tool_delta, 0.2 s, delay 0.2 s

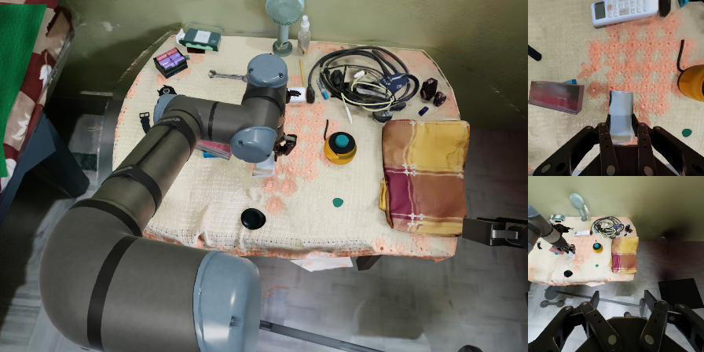R 334 544 196, 3 89 46, 100 0 -7, 88. L 7 883 504, 0 100 0, 99 0 -14, 43. Camera 948, 0 89 45, 100 0 0

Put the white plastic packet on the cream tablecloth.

L489537523500500471459
